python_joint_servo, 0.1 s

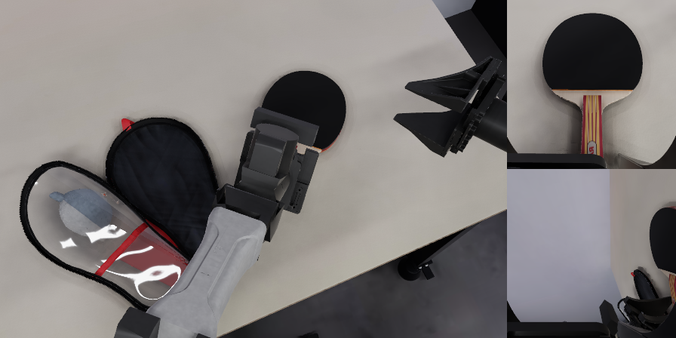R joints -29 97 49 34 -63 89, 406 -280 210, 82 56 -11, -20 10 -97, 59. L joints -40 130 94 -11 0 0, 427 -104 13, 52 -43 -74, -64 -77 1, 60. Camera 137 37 841, 37 -13 -92, -33 -94 0
right.servo_j([-0.503, 1.691, 0.853, 0.594, -1.099, 1.553])
right.gripper.move(0.059)
left.servo_j([-0.694, 2.275, 1.636, -0.192, 0.003, -0.001])
left.gripper.move(0.060)

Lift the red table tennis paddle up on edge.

right.gripper.move(0.060)
left.servo_j([-0.694, 2.276, 1.635, -0.190, 0.003, -0.001])
left.gripper.move(0.020)
